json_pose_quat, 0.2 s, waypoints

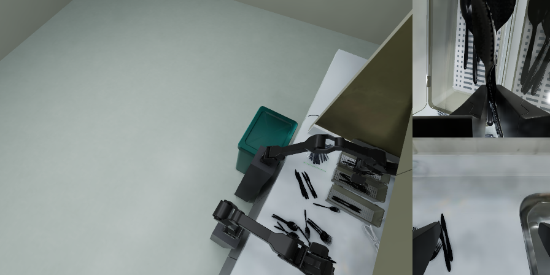R 353 -229 282, 78 -1 -63, -1 -100 0, 85. L 424 389 112, 9 38 -92, 15 -92 -36, 6. Camera -63 -363 1263, -23 37 -90, 85 52 0
{"right": {"position": [0.353, -0.229, 0.282], "rotation": [0.004, 0.903, -0.003, 0.430], "gripper": 0.085}, "left": {"position": [0.424, 0.389, 0.112], "rotation": [0.190, -0.978, -0.067, -0.059], "gripper": 0.006}}

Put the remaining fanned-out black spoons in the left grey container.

{"left": {"position": [0.443, 0.426, 0.088], "rotation": [0.200, -0.977, -0.041, -0.055], "gripper": 0.000}}
